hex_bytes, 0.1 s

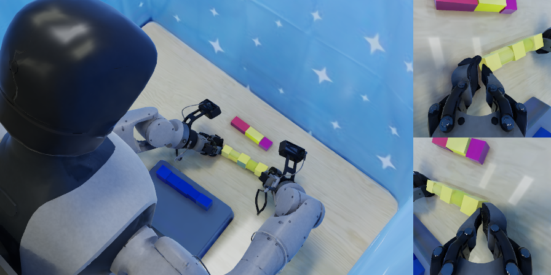R 172 1344 623, -22 68 70, 87 46 -18, 0. L 40 1350 705, 73 68 9, 53 -47 -71, 0. Camera 1369, 0 88 48, 100 0 0

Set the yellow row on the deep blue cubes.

83D7A3794800800800FFF83F848782800800800FFF
